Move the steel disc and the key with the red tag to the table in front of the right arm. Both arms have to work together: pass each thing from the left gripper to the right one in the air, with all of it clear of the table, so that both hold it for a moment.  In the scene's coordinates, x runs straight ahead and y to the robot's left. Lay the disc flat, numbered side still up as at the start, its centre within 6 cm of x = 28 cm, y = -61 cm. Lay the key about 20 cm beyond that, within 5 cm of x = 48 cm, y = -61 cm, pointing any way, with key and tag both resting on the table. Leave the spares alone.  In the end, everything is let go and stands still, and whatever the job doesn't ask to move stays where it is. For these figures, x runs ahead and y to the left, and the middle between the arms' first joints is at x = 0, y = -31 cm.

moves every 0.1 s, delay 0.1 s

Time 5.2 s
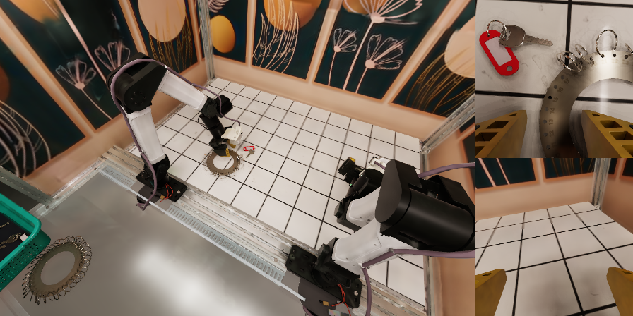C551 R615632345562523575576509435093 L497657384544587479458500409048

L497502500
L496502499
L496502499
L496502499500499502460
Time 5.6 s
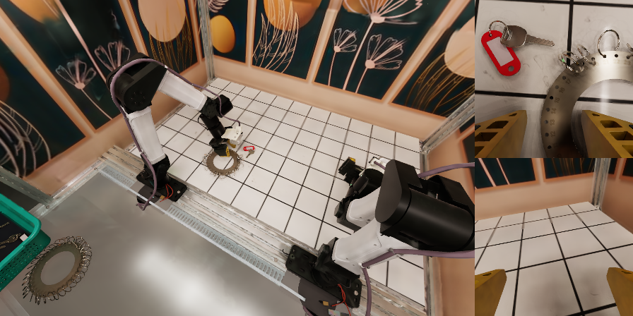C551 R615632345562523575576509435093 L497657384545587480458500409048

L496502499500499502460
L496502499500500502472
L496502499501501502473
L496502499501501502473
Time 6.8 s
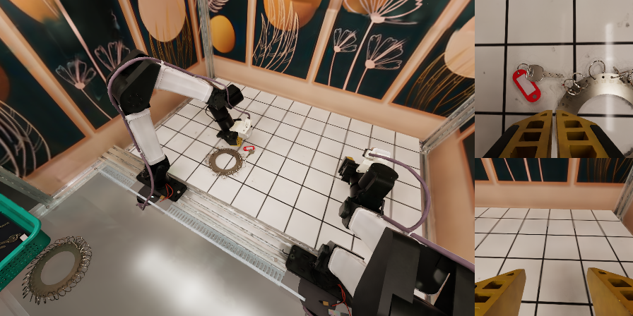C551 R602621345542530586590496457056 L508645383543588481451505413000

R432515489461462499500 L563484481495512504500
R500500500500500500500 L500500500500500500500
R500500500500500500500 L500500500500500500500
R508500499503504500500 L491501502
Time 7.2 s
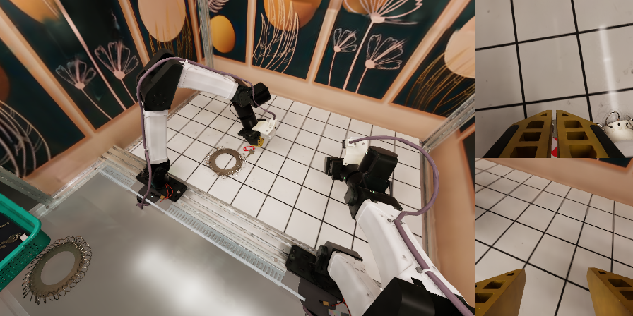C551 R589623346522548585598488482056 L518646378536590475443500418000

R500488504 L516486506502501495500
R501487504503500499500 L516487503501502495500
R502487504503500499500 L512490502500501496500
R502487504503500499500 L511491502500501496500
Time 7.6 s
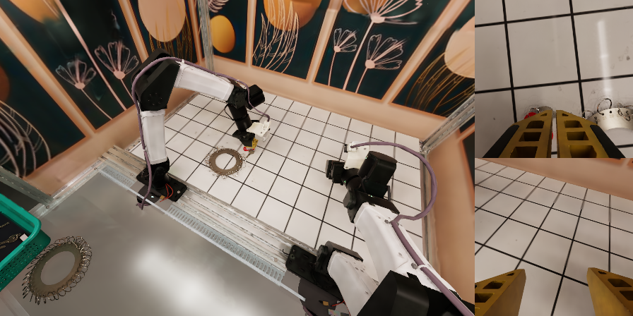C551 R590623346522549585598488482056 L519645379537590476443502418000

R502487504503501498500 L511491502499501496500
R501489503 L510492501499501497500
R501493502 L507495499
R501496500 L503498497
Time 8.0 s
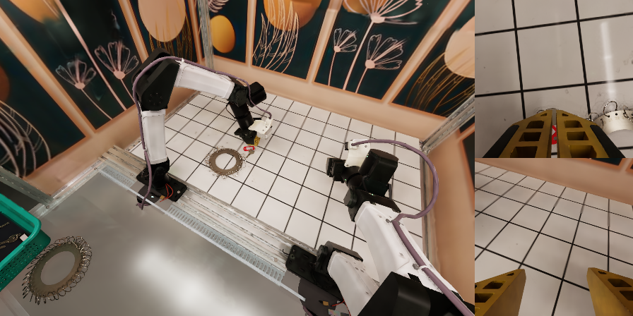C551 R589621347521547585598488482056 L522643381539589478443505418000

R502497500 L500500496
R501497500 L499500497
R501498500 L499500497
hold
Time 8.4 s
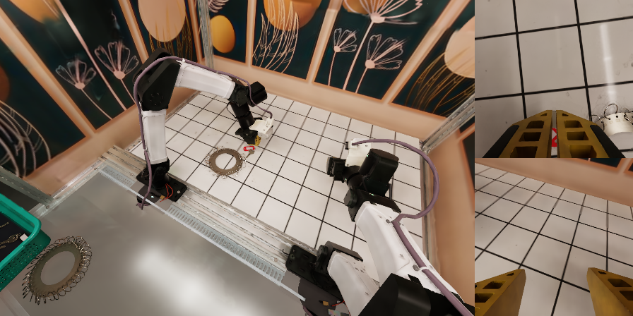C551 R590620347522547586597487482056 L523642380540589477442504418000

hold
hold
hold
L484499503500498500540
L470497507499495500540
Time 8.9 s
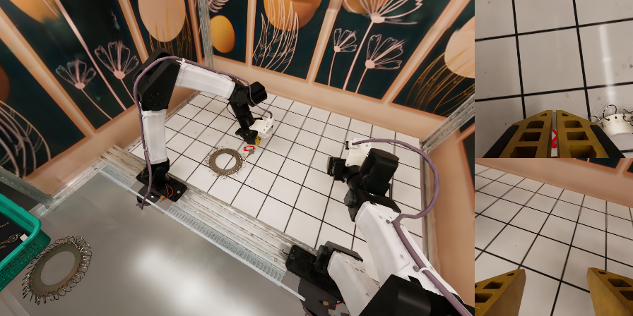C551 R590620347523546586597487481056 L523642380540588476442504418015

L447496510498492501533
L433490516499489500509
L433492515500490499500
L438499510500492499500
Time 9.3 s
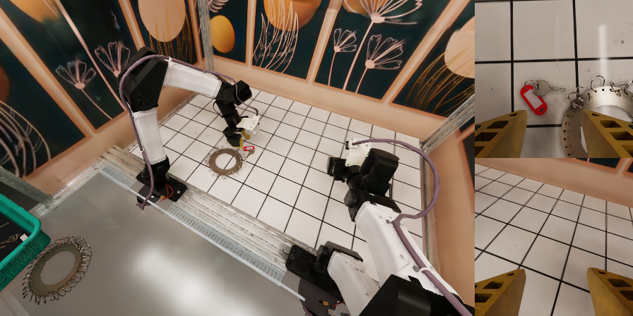C551 R590620347523546586597487481056 L508643385541588478451501413047

L454509502499497500500
L467514498499499501500
L482508496
L490502497
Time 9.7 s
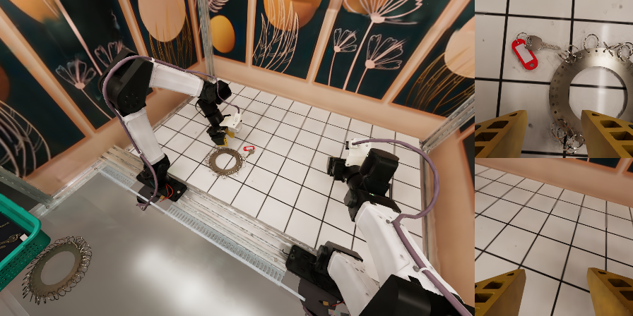C551 R590620347523546586597487481056 L494646387541589479457498410047

L495498499
L495498500
L495498499
L495498499
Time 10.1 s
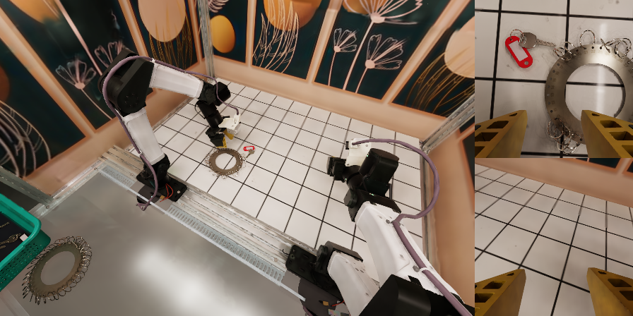C551 R590620347523546586597487481056 L494646387541588478457498410047

L496497500
L498497501
hold
hold
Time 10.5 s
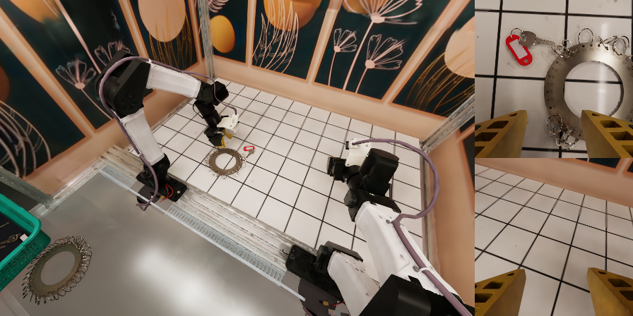C551 R590620347523546586597487481056 L493645387542588480456500410047

hold
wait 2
L506508498500505500500
L512517495500510500500
L516523494500511500500
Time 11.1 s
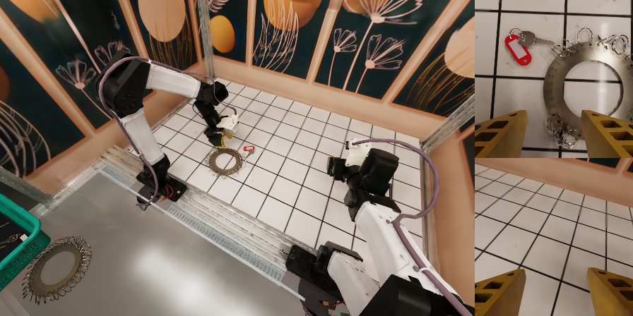C551 R590620347523546586597487481056 L493646386542588479455500411047

L518528493499512500500
L517525494500509500500
L515522495500506499500
L513520496500503499500
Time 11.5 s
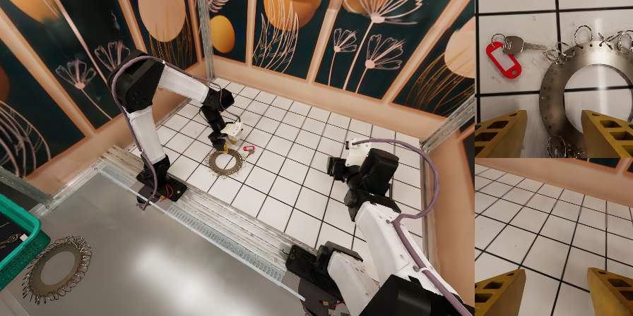C551 R590620347523546586597487481056 L496652384540588475447500415047

L511521495
L508517496
L506512497
L505508498
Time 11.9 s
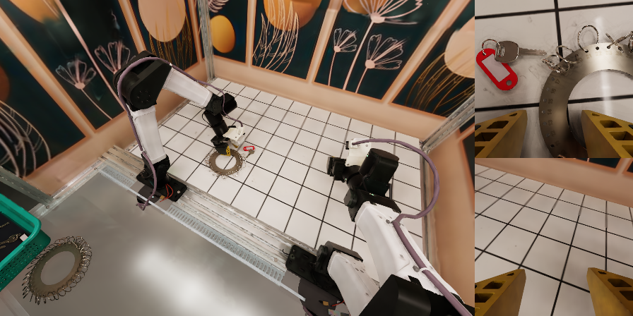C551 R590620347523546586597487481056 L499656384541588475444502417047

L503508498
L503508497
L502508497498500503500
L502507497498500502500
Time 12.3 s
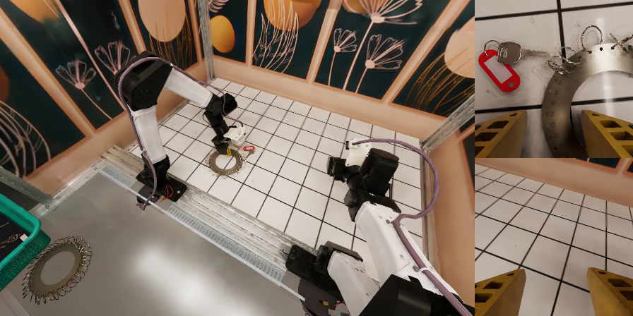C551 R590620347523546586597487481056 L499657384541588475444502417048

L501503499
L500503501
L500502501
L499502501
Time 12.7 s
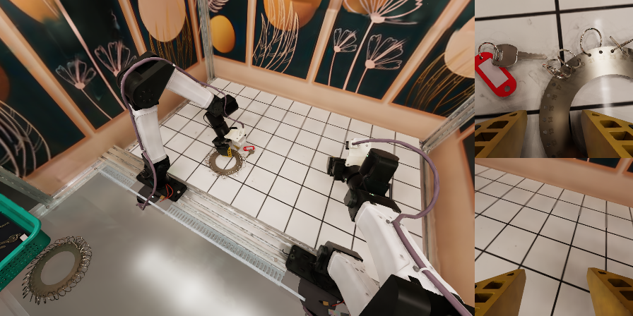C551 R590620347523546586597487481056 L500657383541587473444500417048

L499502501
L499502501
L499502501
L498502501501500502460
L498502501501500502460
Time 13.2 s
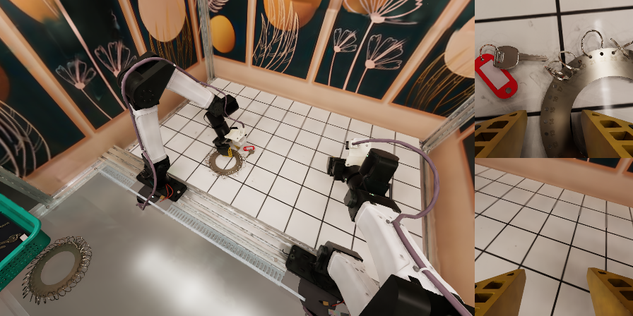C551 R590620347523546586597487481056 L500657383541587473444500417038

L497502502501499502472
L497502502501499502472
L497502502501499502472
L497502502
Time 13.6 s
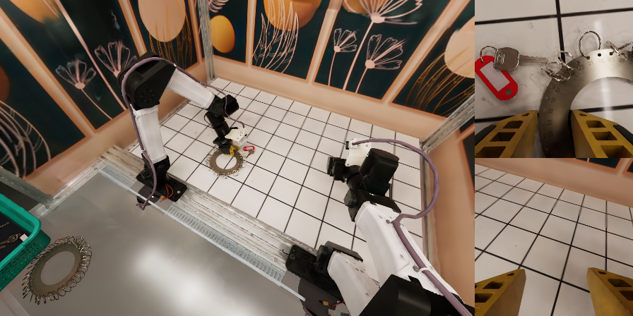C551 R590620347523546586597487481056 L501657383541587473444500417028

L497502502
L497502502
L497502502
L497502502
L497502502
L497502502
L497502502
R492500499496495500500 L497491502
R485499498492491500500 L497479502
R472499495486484499500 L501468501501500502490
R462502491480477498500 L507458499
R454508487475473498500 L523456493500503499490
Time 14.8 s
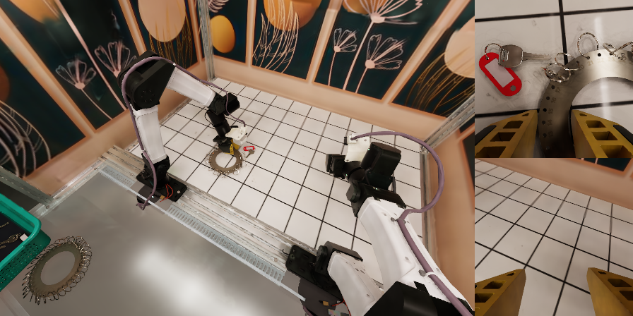C551 R586616348517550585598486489056 L501655384538589474444499417028

R450513483471471498500 L535457489500505498490
R448520480468470498500 L545464485499506499490
R449524477466469498500 L548474485497505500490
R449525476465469498500 L547483485496504502490
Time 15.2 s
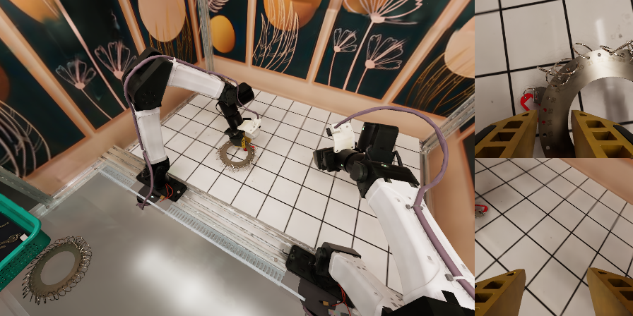C551 R572612349497565576596482520056 L515644382539588474438504421028

R448522476466470498500 L545484486496504503490
R443523481467471498500 L547480487497504502490
R440524484469474498500 L549477488497505501490
R444526491474480498500 L545479487497504501490
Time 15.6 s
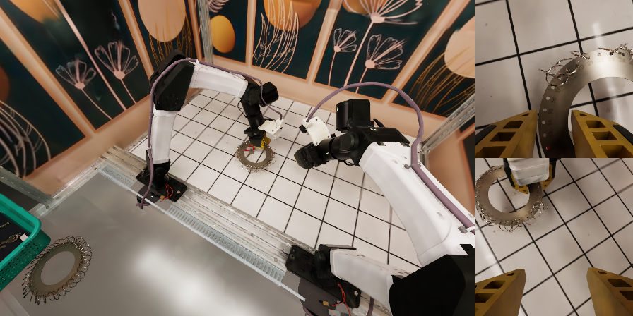C551 R551613350477584549583491555056 L536641378536588471432503426028

R451526496478486497500 L540481487497504502490
R464524500483492497500 L527484488497503503490
R473522503487497497500 L518486490497503503490
R483519501489500497500 L505488494497501503490
